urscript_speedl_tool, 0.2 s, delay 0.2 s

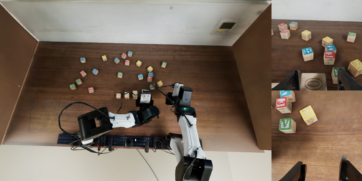R 214 815 285, -12 76 64, 98 17 -2, 43. L 54 800 299, 4 23 97, 100 -5 -2, 44. Camera 933, 0 93 36, 100 0 0

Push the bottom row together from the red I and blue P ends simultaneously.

speedl(in_tool([0.000, 0.000, 0.000, 0.00, 0.00, 0.00]), a=5) # right
rq_move(144) # right
speedl(in_tool([0.004, -0.055, -0.002, -0.02, -0.09, -0.10]), a=5) # left
rq_move(145) # left
